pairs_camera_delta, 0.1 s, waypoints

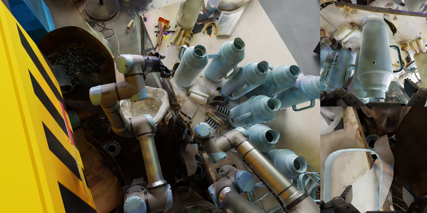R 248 231 1127, 14 38 91, -99 9 11, 87. L 46 -224 937, 61 -19 77, -49 -85 18, 87. Camera 1782, 9 -25 -96

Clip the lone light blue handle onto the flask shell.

R: position x=+5 y=+23 z=+11 rotation rx=+0.5 ry=+0.7 rz=+0.4 grip=+1 | L: position x=+0 y=+0 z=-1 rotation rx=-0.2 ry=-0.3 rz=-0.4 grip=-1
